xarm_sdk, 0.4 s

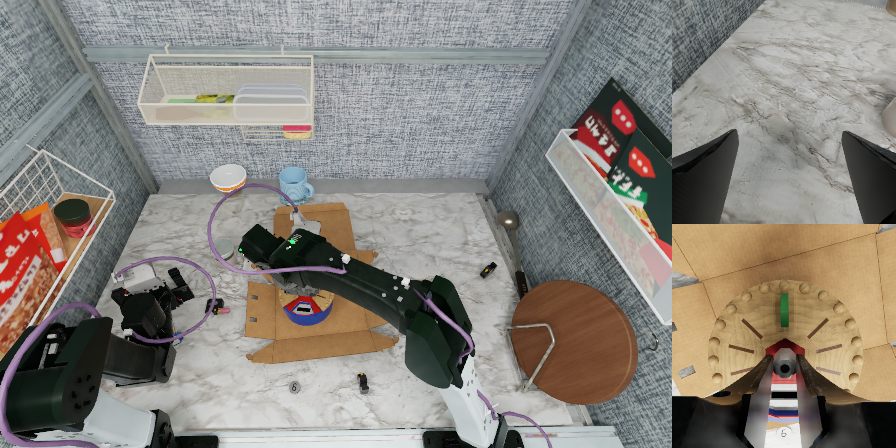R 312 37 137, 56 -12 -82, -14 -99 5, 19. L 346 399 92, 90 41 -14, 42 -91 4, 85. Camera -76 -17 806, 65 -2 -76, -2 -100 1
right.set_servo_cartesian([312.0, 37.1, 136.7, 176.6, -34.9, -6.4])
right.set_gripper_position(189)
left.set_servo_cartesian([345.7, 398.6, 91.7, 164.3, -81.8, 40.3])
left.set_gripper_position(850)

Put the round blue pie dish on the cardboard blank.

right.set_servo_cartesian([321.0, 40.5, 133.4, 179.4, -39.5, -9.8])
right.set_gripper_position(0)
left.set_servo_cartesian([345.8, 398.6, 91.7, 164.1, -81.8, 40.4])
